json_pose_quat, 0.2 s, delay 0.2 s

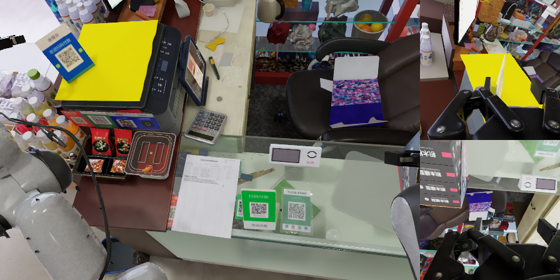R 349 -361 385, 49 -2 -87, 2 100 -2, 89. L 698 703 462, 70 -58 -41, -45 -81 38, 66. Camera 4 8 1104, 47 12 -87, 6 -99 -11
{"right": {"position": [0.349, -0.361, 0.385], "rotation": [0.254, 0.006, 0.967, -0.009], "gripper": 0.089}, "left": {"position": [0.698, 0.703, 0.462], "rotation": [0.290, 0.832, -0.109, 0.460], "gripper": 0.066}}

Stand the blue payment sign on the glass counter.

{"left": {"position": [0.705, 0.706, 0.452], "rotation": [0.294, 0.840, -0.093, 0.447]}}
